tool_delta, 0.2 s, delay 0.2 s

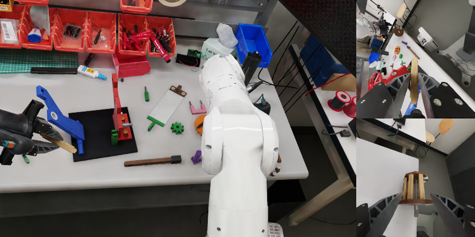R 387 747 490, 63 76 -17, 18 -36 -92, 63. L -168 640 377, 65 71 26, -41 62 -67, 15. Camera 858, 15 79 60, 98 -18 0

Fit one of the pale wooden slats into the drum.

R505497512499505497501 L500500500500500500485
